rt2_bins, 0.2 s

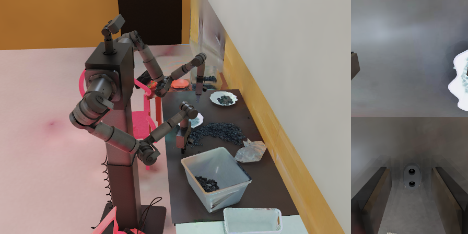R 387 -38 19, 0 0 -100, -20 -98 -1, 28. L 444 420 100, -5 0 -100, 0 -100 0, 80. Camera 499 -1560 1294, -9 82 -56, 99 10 0

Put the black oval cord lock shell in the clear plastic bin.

0 127 129 126 129 128 130 164 128 128 128 128 128 128 0
